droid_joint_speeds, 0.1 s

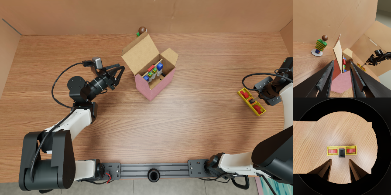R joints -33 96 74 -47 13 27, 298 -489 132, 19 -37 -91, -89 -46 0, 45. L joints 2 92 35 56 47 -35, 400 133 215, 69 -72 0, -59 -56 58, 39. Camera 55 32 784, 35 -1 -94, -3 -100 0

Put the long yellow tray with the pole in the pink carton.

[-0.01, 0.02, -0.05, 0.04, -0.03, -0.04, 0.53, 0.00, 0.00, 0.00, 0.00, 0.00, 0.00, 0.57]
